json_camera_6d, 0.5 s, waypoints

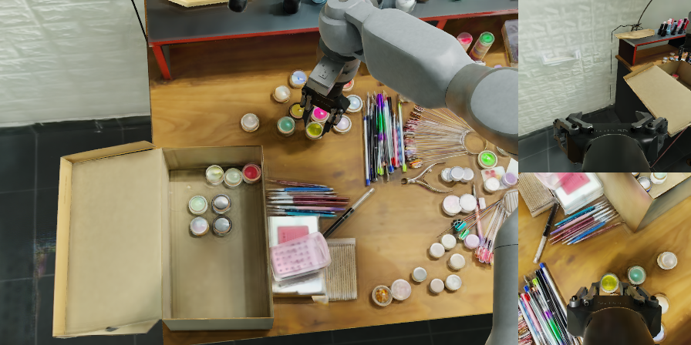R 113 -89 1266, -12 52 85, -85 -49 18, 36. L -561 206 917, 23 -54 81, 96 28 -9, 102. Camera 1201, 0 -32 -95
{"right": {"position": [0.113, -0.089, 1.266], "rotation": [-0.505, 0.703, -0.501, -0.854, -0.489, 0.176], "gripper": 0.036}, "left": {"position": [-0.561, 0.206, 0.917], "rotation": [0.178, -0.790, -0.586, 0.956, 0.280, -0.088], "gripper": 0.102}}

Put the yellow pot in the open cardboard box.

{"right": {"position": [0.089, -0.101, 1.169], "rotation": [-0.535, 0.690, -0.487, -0.835, -0.521, 0.178], "gripper": 0.029}, "left": {"position": [-0.561, 0.206, 0.917], "rotation": [0.178, -0.790, -0.586, 0.956, 0.280, -0.088], "gripper": 0.102}}
